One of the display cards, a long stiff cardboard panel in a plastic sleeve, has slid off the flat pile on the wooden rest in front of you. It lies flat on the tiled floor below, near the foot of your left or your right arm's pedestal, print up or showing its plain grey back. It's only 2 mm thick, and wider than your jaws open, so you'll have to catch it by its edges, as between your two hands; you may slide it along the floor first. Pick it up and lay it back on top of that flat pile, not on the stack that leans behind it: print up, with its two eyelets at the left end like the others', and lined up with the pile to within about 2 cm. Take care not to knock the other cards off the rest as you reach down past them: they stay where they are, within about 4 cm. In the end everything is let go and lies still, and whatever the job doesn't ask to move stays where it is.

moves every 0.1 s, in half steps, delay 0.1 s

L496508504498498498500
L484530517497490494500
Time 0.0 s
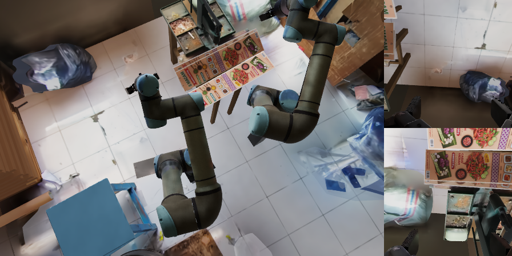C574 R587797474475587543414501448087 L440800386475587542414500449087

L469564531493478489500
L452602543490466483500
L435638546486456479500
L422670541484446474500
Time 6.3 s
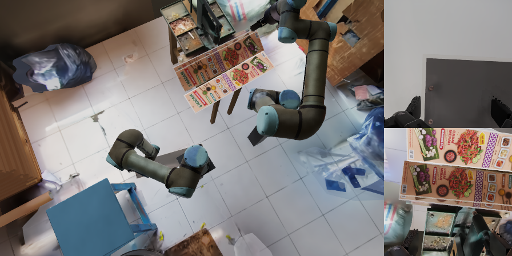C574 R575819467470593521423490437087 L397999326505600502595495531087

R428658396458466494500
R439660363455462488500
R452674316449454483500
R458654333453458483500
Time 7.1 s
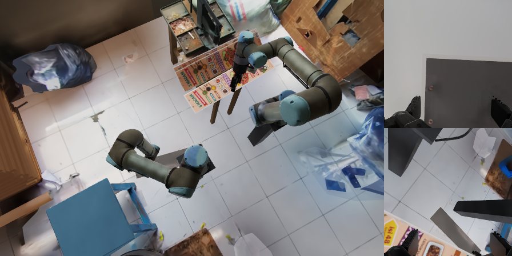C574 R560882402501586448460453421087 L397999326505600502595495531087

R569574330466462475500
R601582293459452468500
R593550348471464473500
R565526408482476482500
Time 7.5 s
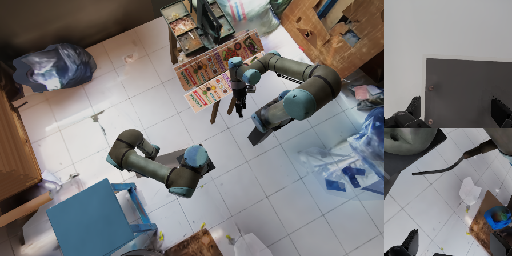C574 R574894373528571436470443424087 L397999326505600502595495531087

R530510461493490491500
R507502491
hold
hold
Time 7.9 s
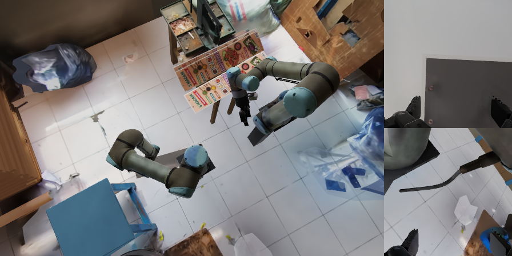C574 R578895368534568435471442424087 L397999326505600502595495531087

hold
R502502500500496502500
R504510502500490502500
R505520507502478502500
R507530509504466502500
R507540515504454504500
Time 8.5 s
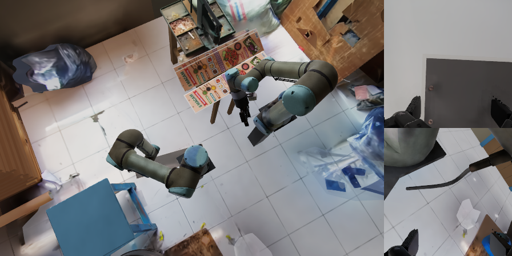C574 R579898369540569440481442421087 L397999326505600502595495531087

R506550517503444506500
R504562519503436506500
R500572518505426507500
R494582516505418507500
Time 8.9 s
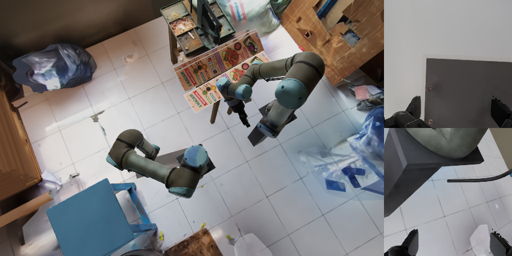C574 R580909372557572461515444419087 L397999326505600502595495531087

R487590513505412507500
R483598508503406506500
R478606502504402504500
R477612494504398504500
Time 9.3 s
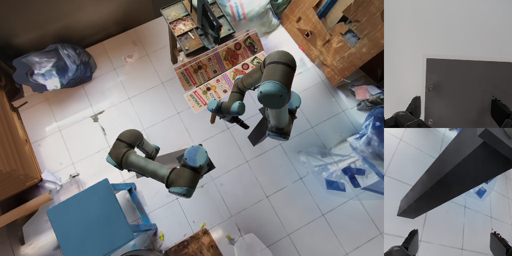C574 R577927373566575500560448440087 L397999326505600502595495531087

R475616484506396503500
R478616476506392501500
R481618466508392499500
R490616461508392499500
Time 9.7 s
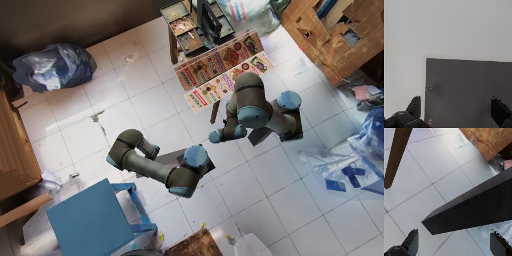C574 R573945370553575539585450482087 L397999326505600502595495531087

R498612456510394499500
R508604457512396497500
R514598457514400497500
R524590462514404499500
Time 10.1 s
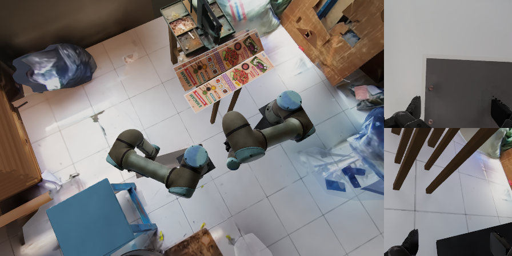C574 R574967361511570570575448541087 L397999326505600502595495531087

R529580467514408501500
R535570473516414502500
R534558481518420502500
R535548489516428504500
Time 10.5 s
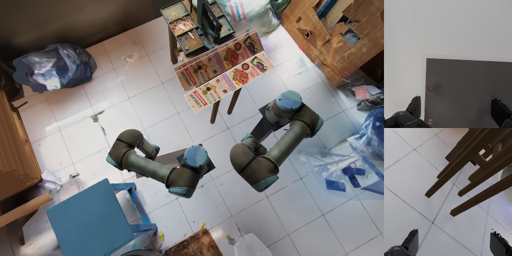C574 R579981356470563571543442569087 L397999326505600502595495531087

R533538495514436505500
R530532499514444505500
R524524502512454505500
R520516504510462503500
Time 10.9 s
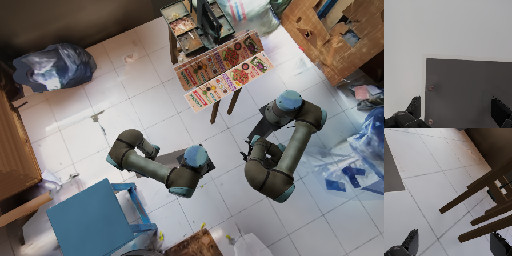C574 R585987355443556560517437576087 L397999326505600502595495531087

R514510503506474503500
R508506501506484503500
R502504500502494502500
hold
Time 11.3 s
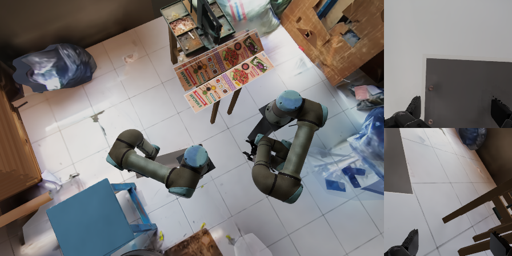C574 R587988356435553554509435575087 L397999326505600502595495531087

hold
hold
hold
R498512500498502498500
R489542493490510495500
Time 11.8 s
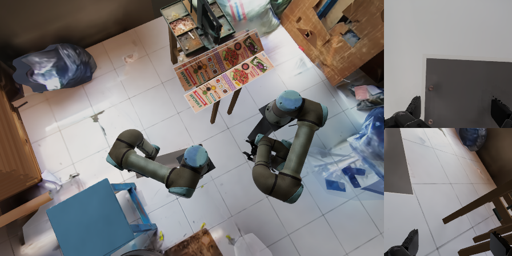C574 R587988356435554554509435575087 L397999326505600502595495531087

R476586482479520492500
R459624472467528491500
R439648468457530490500
R421656468450530493500
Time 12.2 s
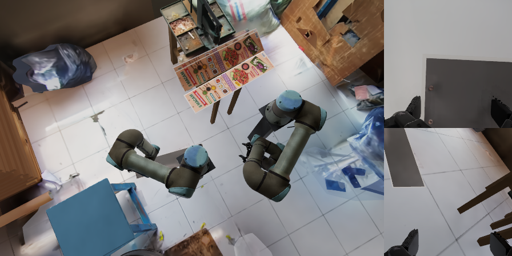C574 R580999351446567552518449584087 L397999326505600502595495531087

R402650474448528501500
R393634483449526509500
R388610499452520517500
R396582512460516522500
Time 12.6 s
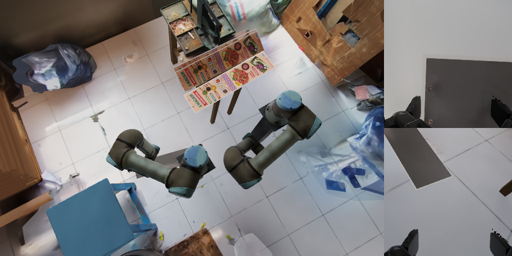C574 R561999348451579536534480592087 L397999326505600502595495531087

R409556521469510525500
R431536523480508522500
R458520518488504515500
R483506508493502505500
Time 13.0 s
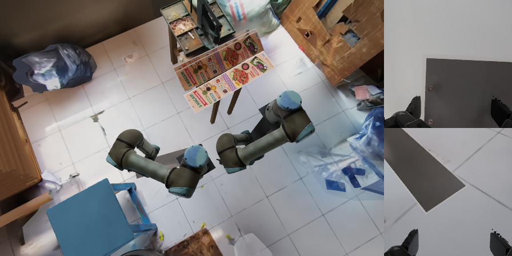C574 R547999352442577527541499591087 L397999326505600502595495531087

hold
hold
hold
hold
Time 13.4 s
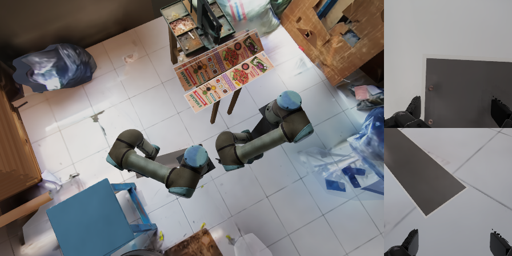C574 R547999352442577526541500591087 L397999326505600502595495531087

R469518507
R404554533
R349582568
R360570575502498500500
R427536545
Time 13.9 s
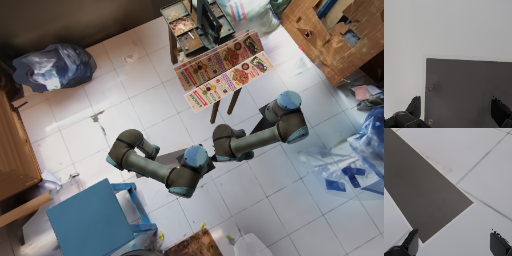C574 R529999359441577526540500591087 L397999326505600502595495531087

R483510512
R504502500
hold
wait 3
R502508500498500500460 L500506498
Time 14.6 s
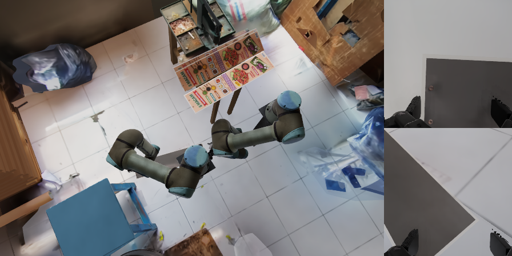C574 R523999363441576526540500592087 L397999326505600502595495531087

R502512500498500500460 L500512498
R500514500500502500460 L502516498
R500510500500500500460 L502512498
R500510500500500500460 L502508498
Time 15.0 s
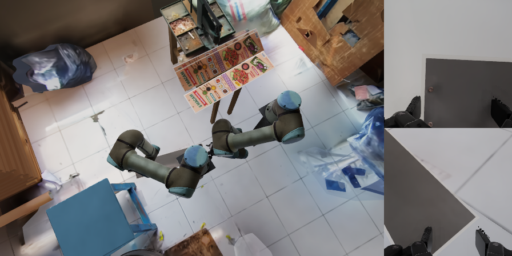C574 R523999363441577526540500592046 L397999325505600502595495531087

R500510500500500500460 L500504498
R498512500500502500468
R500510500500500500483
R500508500500500500494
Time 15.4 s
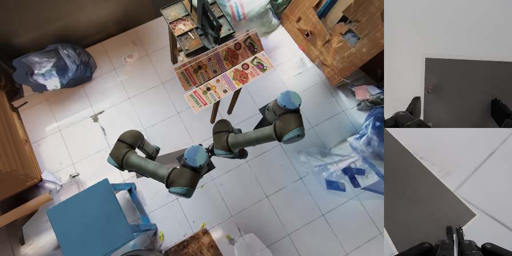C574 R524999363441577526540500591000 L397999325505600502595495531087

R500506500 L500502498
R498506500
R500506498
R500506498
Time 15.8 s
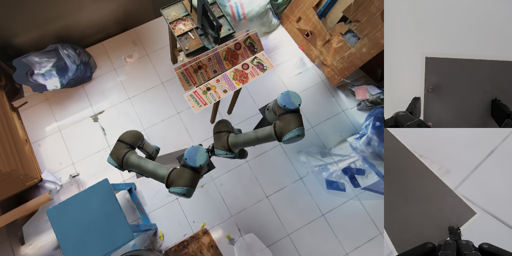C574 R523999363441577526540500592000 L397999325505600502595495531087

R500506500
R500506500 L500502500
R500504500
R500504500
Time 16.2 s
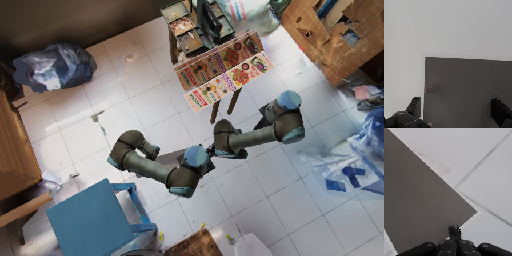C574 R524999363441577526540500592000 L397999325505600502595495531087

R500504500
R500506500
R498506500
R498506500
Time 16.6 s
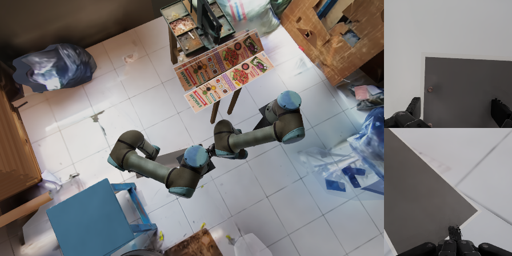C574 R524999363441577526540500592000 L397999325505600502595495531087

R498504500
R500504500
hold
hold
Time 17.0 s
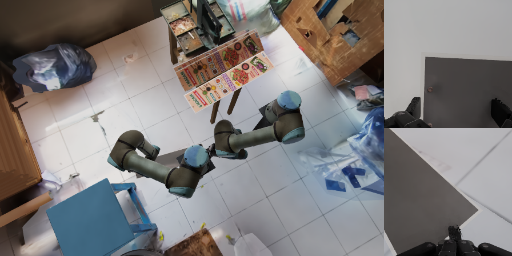C574 R524999363441577526540500592000 L397999325505600502595495531087

R500502500
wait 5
L502500502
L504500502
L504500502
L506500501
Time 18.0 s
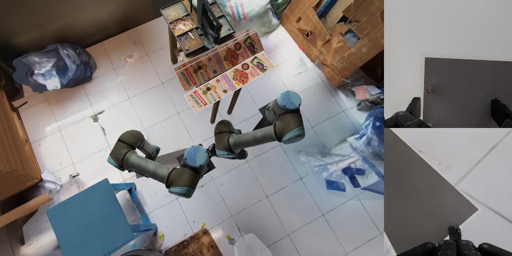C574 R524999363441577526540500592000 L398999325505600502595495531087

L506500501
L506500503
L506500503
L506500503
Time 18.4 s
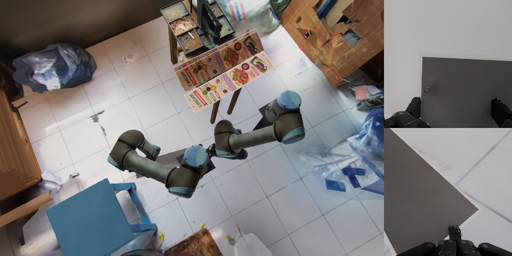C574 R524999363441577526540500592000 L398999326505600502595495531087

L506500501
L506500503
L508502503
L506502503
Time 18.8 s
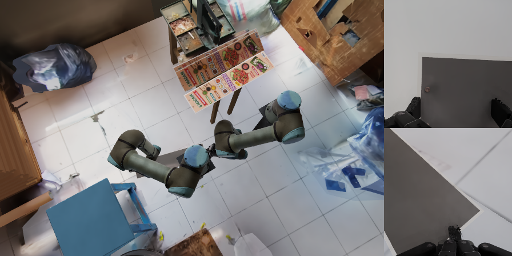C574 R524999363441577526540500592000 L399999326505600502595495531087

L504500500
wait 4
L504500500
L506500503
L506500503
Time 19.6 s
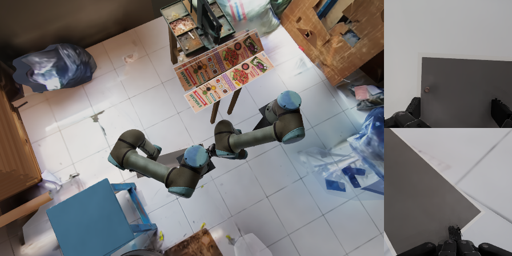C574 R524999363441577526540500591000 L400999326505600502595495531088

L504502500
L504502498
L504502498
L504502498
L504502498
L504502498
L504502498
L504502498
L504502498
L504502498
L504502498
L504502498
L504502498
R498502500 L506502499
L508502499
L508502499
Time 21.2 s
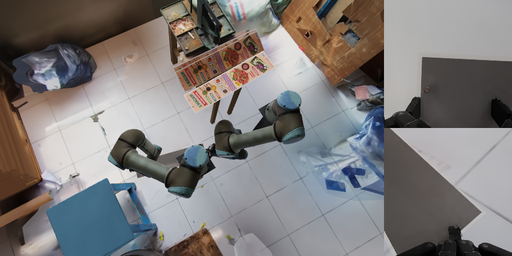C574 R524999363441577526540500591000 L400999326504600502595495531088

L508502499
L506502499
L506502499
L508502497
L508502497
L506502499
L506502499
L506502499
L506502499
L506502499
L506502499
L506502499
L506500497492498497500
L508498497484498494500
L508496497477500492500
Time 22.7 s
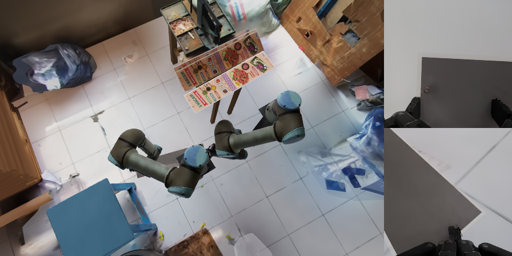C574 R524999363441577526540500591000 L400999326505600498595496532088

L508496497475500489500
L508496497473500489500
L506496497473498489500
L506496499473500489500
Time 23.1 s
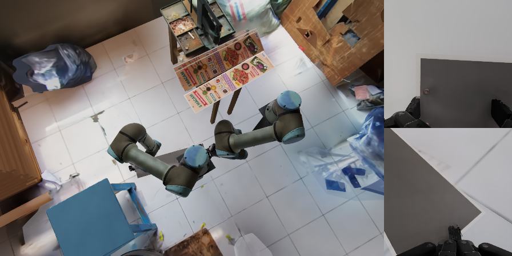C574 R524999363441577526540500591000 L400999326510598482594496533088

L506496497471498487500
R494502497 L502492496485508492500
R500500500 L500500500500500500500
R500500500 L500500500500500500500
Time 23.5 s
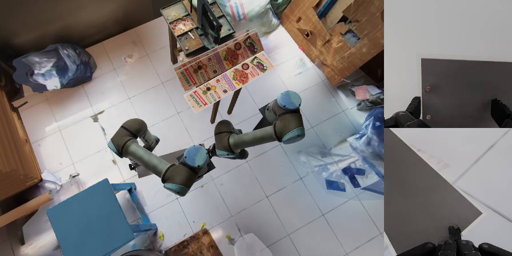C574 R524999363441576526540500591000 L402999325515595471595494531087

R510500501 L502502500496494498500
L502500496494500497500
L494500501
L494500503
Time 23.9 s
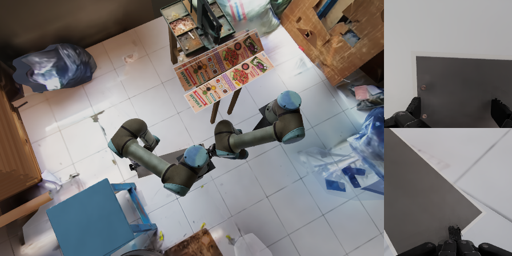C574 R525999363441577526540500592000 L402999325516594470594494533087

L498500502
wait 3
R502500502 L496498502510500503500
R504500504 L496496502520500506500
R504500502 L496496500525500509500
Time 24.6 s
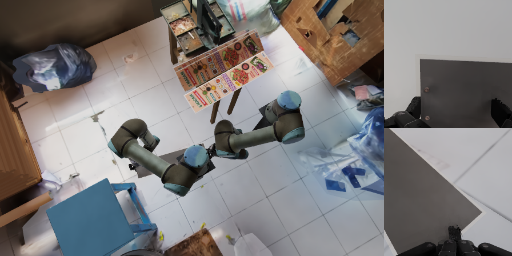C574 R525999363441577526540500592000 L401999325514596475594494533087

L496498502525500509500
L498502500525500509500
R500502500 L500502500525500509500
L500502500525500509500
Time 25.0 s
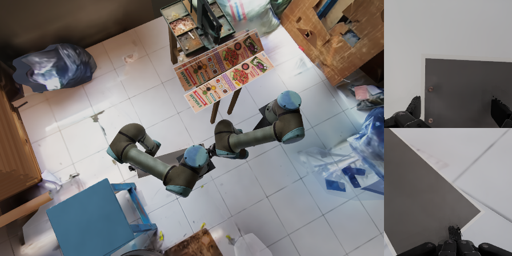C574 R525999363441577526540500592000 L400999326508599491595495532087

L498504500525500509500
L500506498518500504500
L502508498508500501500
L502506500
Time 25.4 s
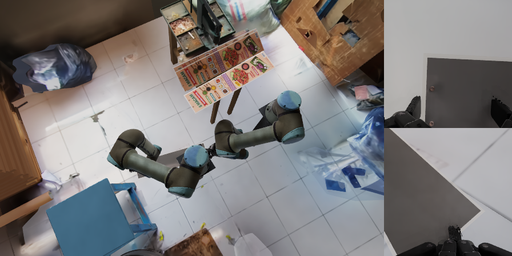C574 R526999363441577526540500592000 L400999326505600503595495532087

L502506498
L502506500
L502506500
L502506498
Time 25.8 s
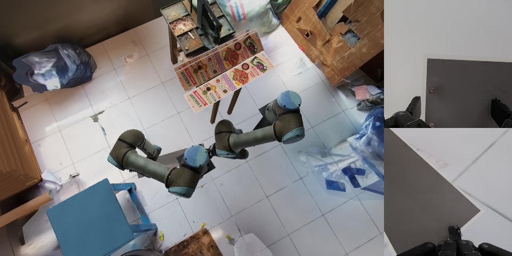C574 R526999363441577526540500592000 L400999326505600503595494532087

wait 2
L504502500
L506502501
L508500501
L508500501
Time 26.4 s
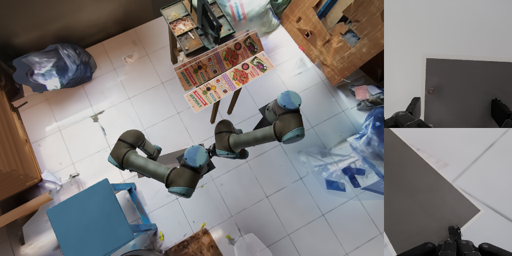C574 R525999363441577526540500592000 L400999326505600503595494532088

L508500501
L506500503
L508500503
L508500503
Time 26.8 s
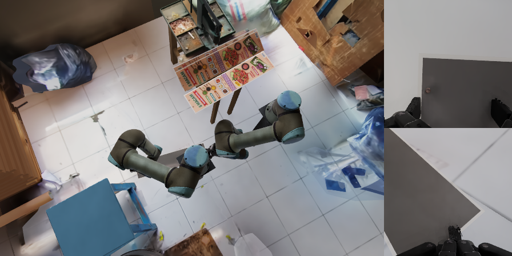C574 R526999363441577526540500592000 L401999326505600503595494532088

L508500501
L508502499
L508502499
L508502499
